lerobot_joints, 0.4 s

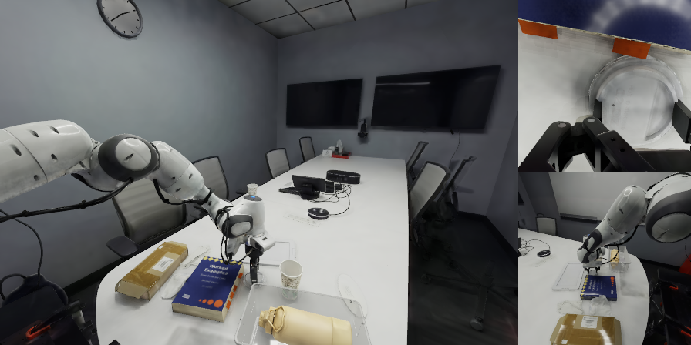R joints 6 74 -24 -73 34 141 31, 686 -146 16, -1 -1 -100, 86 50 -1, 66. Camera 105 -544 649, 81 52 -26, 54 -84 -1
{"j1.pos": 6.1, "j2.pos": 73.9, "j3.pos": -23.5, "j4.pos": -72.9, "j5.pos": 33.8, "j6.pos": 140.8, "j7.pos": 30.8, "grip.pos": 74}

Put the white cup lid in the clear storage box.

{"j1.pos": 6.1, "j2.pos": 66.9, "j3.pos": -24.1, "j4.pos": -79.7, "j5.pos": 33.4, "j6.pos": 140.3, "j7.pos": 28.1, "grip.pos": 30}
